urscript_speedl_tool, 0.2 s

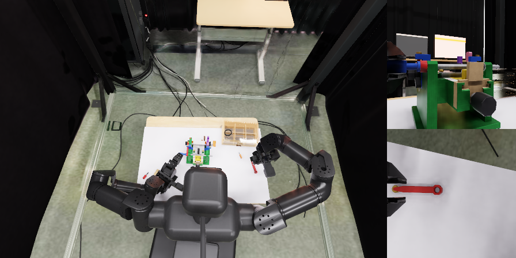R 391 1262 425, 0 100 2, -97 0 -23, 16. L -71 1222 453, 55 0 83, 0 100 0, 18. Camera 1337, 1 89 46, 100 -1 0

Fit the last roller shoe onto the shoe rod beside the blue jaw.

speedl(in_tool([0.035, -0.008, 0.007, -0.03, 0.07, 0.00]), a=5) # right
rq_move(217) # right
speedl(in_tool([0.000, 0.000, 0.000, 0.00, 0.00, 0.00]), a=5) # left
rq_move(255) # left
